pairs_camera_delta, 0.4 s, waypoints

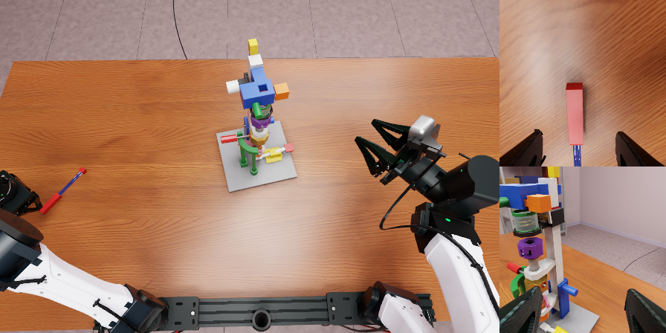R 232 -65 567, -70 -66 27, 71 -64 28, 53. L -561 90 749, -2 36 93, -80 -56 20, 47. Camera 795, 1 -37 -93

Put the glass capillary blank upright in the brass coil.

R: position x=+0 y=+0 z=+0 | L: position x=-1 y=+8 z=+9 rotation rx=-0.8 ry=+1.0 rz=-1.0 grip=-1
